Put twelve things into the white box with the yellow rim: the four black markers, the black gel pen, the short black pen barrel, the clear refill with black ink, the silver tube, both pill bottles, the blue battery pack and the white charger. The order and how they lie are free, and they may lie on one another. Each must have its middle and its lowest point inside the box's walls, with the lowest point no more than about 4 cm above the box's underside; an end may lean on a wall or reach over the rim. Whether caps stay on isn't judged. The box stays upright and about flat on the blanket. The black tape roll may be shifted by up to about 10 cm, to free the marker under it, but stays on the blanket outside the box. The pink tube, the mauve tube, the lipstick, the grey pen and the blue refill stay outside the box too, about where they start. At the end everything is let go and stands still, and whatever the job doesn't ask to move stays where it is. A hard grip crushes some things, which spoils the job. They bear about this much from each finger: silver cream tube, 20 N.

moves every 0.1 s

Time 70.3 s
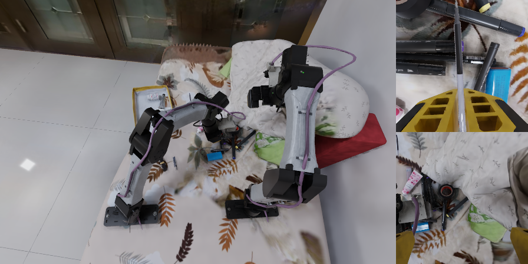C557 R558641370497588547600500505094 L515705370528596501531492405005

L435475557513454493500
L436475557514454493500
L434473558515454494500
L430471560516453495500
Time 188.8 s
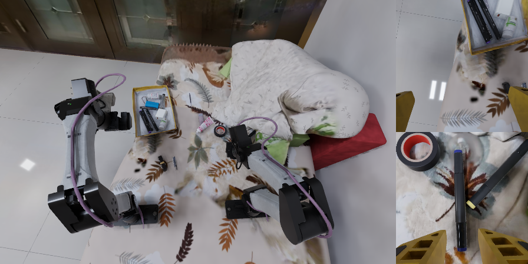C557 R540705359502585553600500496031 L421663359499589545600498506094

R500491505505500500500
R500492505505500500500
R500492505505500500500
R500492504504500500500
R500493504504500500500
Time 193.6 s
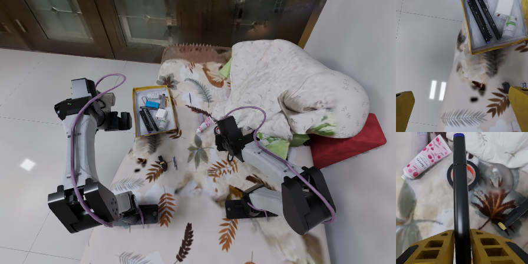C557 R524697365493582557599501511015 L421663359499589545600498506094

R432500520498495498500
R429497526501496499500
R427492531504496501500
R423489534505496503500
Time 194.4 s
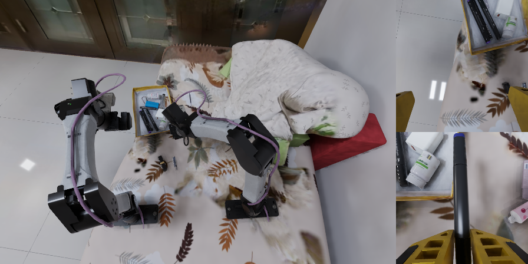C557 R479697378482584552595501531015 L421663359499589545600498506094

R438498523503495500500
R443500520502495499500
R448502518501494498500
R451504516500494497500
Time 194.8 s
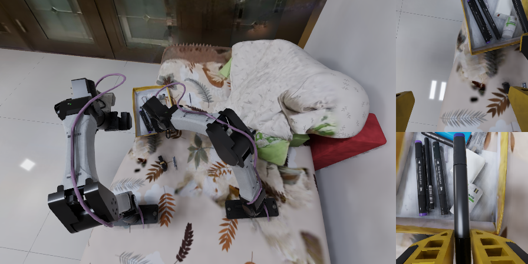C557 R456696387477582553592502538015 L421663359499589545600498506094

R456506514500494497500
R459509512499494497500
R466516509499494497500
R470522508499495498500
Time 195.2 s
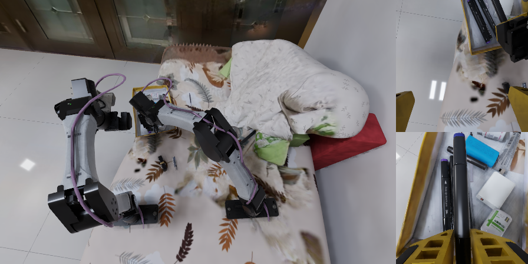C557 R444696392474581552590501544015 L421663359499589545600498506094

R479529506498496498500
R484531505498497498500
R489528504
R490524505
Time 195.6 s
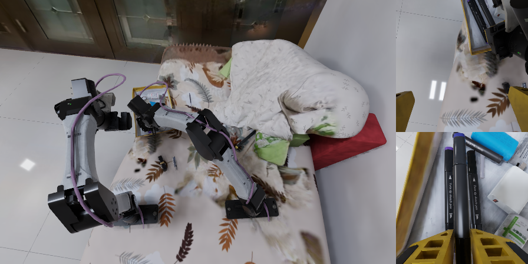C557 R441705392475584549589499546015 L421663359499589545600498506094

R490517506
R490514507
R491512506
R493511505
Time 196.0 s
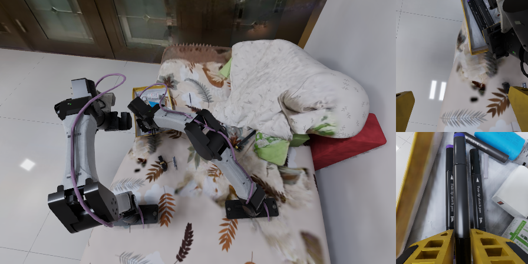C557 R440707393474583549588500547015 L421663359499589545600498506094

R494510504
R494509504
R495510504
R495510504
R495510504
R495510504
R495510504
R495510504
R495510504
R495510504
R495510504
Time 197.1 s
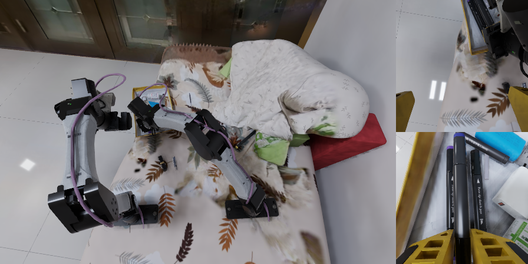C557 R440707393474583549588500547015 L421663359499589545600498506094

R495510504
R495508503
R496503503
R496496503
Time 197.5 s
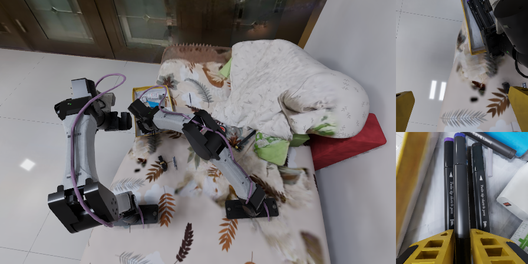C557 R439710393475584549588499547015 L421663359499589545600498506094

R497495502
R497496502
R497496502
R497496502
R497496502
R497496502
R497496502
R497496502
R498497501
R498497501
R498497501
R498497501501500501514
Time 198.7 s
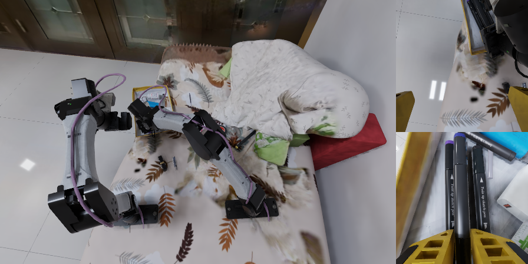C557 R439710394474583549588500547015 L421663359499589545600498506094

R498497501501500501510
R498497501501500501506
R499498501
hold
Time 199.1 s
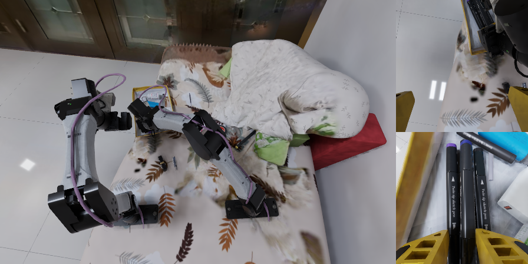C557 R439709394474583550588500547026 L421663359499589545600498506094

hold
R503486496
R505474493
R523464489501507500500
R540454486502514501500
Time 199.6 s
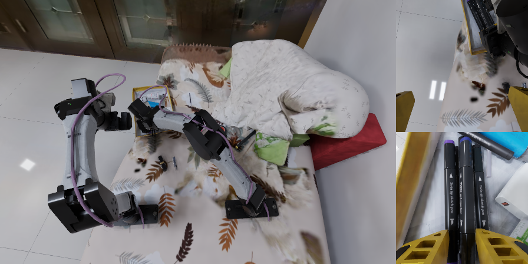C557 R441708392476584549589500545026 L421663359499589545600498506094

R564455486504523502500
R578462490505528503500
R587475494506532502500
R590484498506534502500
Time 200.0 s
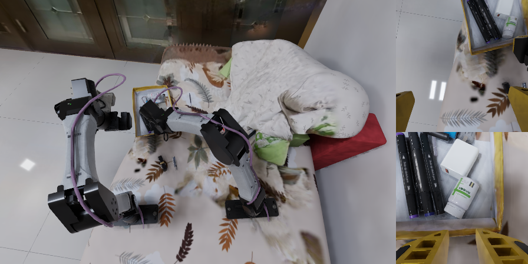C557 R459700386485583554596499529026 L421663359499589545600498506094

R592487501508535502500
R592486500508535502500
R591483499509535502504
R590483498510535502500
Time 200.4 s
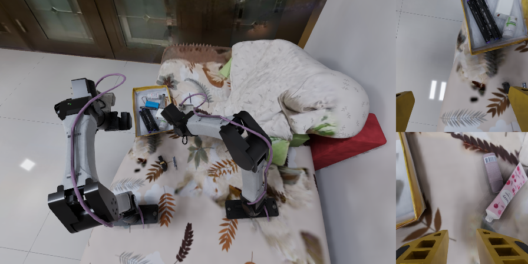C557 R487700384504582558600497497027 L421663359499589545600498506094

R592485496509535501505
R593488494508534499500
R594489492508534498500
R595491489507533497500
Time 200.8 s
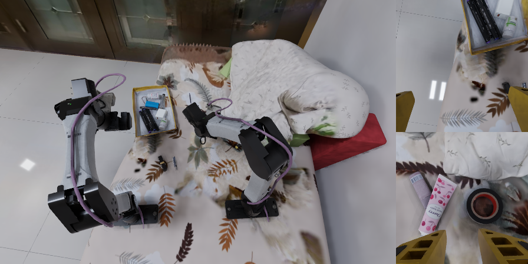C557 R517698382524578558592501461031 L421663359499589545600498506094

R593493487505532496500
R589494486504530495500
R578500486504527495500
R569507484503524494500
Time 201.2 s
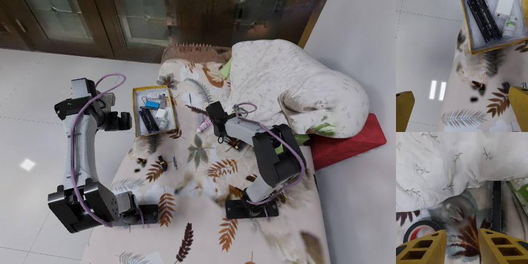C557 R543698380542575550577501436031 L421663359499589545600498506094

R553513486502519495500
R542516490503515496500
R526509494504510496500
R516506495502506496500
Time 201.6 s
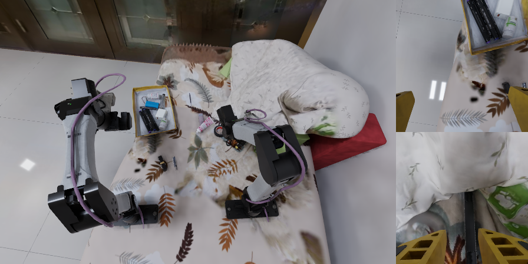C557 R553703377549574546568501426031 L421663359499589545600498506094

R510501495502504496500
R510499494501504497500
R510500493500504496500
R511501491499504496500
